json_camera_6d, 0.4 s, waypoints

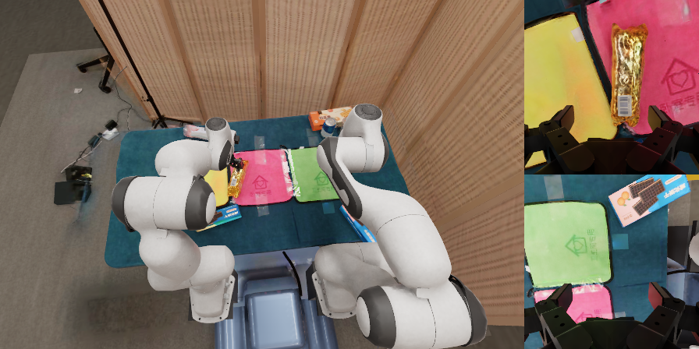R 276 -17 1025, 0 45 89, 3 89 -45, 85. L -151 -28 1246, 1 44 90, 97 19 -11, 85. Camera 1228, -2 -46 -89
{"right": {"position": [0.276, -0.017, 1.025], "rotation": [0.999, -0.029, 0.014, 0.032, 0.892, -0.451], "gripper": 0.085}, "left": {"position": [-0.151, -0.028, 1.246], "rotation": [0.224, -0.875, 0.428, 0.975, 0.195, -0.110], "gripper": 0.085}}

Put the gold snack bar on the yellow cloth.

{"right": {"position": [0.276, -0.017, 1.025], "rotation": [0.999, -0.029, 0.014, 0.032, 0.892, -0.451], "gripper": 0.085}, "left": {"position": [-0.127, -0.029, 1.241], "rotation": [0.212, -0.872, 0.442, 0.977, 0.177, -0.119], "gripper": 0.085}}
